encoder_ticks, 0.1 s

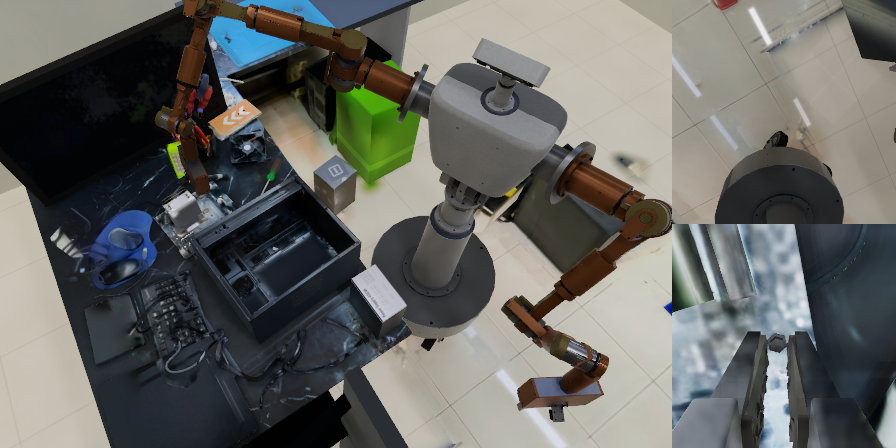R joints 7 12 -42 -84 105 40 36, 512 -729 24, 13 -5 -99, -40 -92 -1, 5. L joints 41 102 -106 -116 19 146 -33, 481 463 88, 13 1 -99, 65 -76 7, 84. Base. Camera 937 177 1285, -41 -31 -86, -60 80 0
2129,2190,1567,1091,3238,2503,2455,5,2520,3214,840,724,2268,3708,1676,84,0,0,2048

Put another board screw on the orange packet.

2129,2190,1567,1091,3238,2503,2455,4,2520,3214,840,724,2268,3708,1676,84,0,0,2048
